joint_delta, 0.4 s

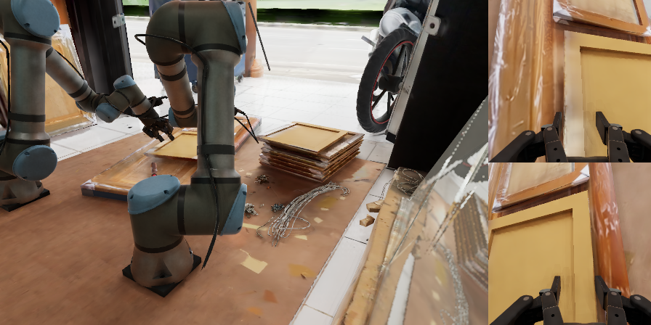R joints -58 -116 -112 -13 101 23, 612 -60 83, 33 40 -85, 25 -91 -33, 50. L joints -90 -105 -130 -8 79 -20, 549 157 81, 48 -20 -86, 21 -92 33, 50. Camera -442 -845 575, 78 47 -41, 52 -85 0

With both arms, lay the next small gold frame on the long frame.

R501489496516505499499 L501486495521493503499
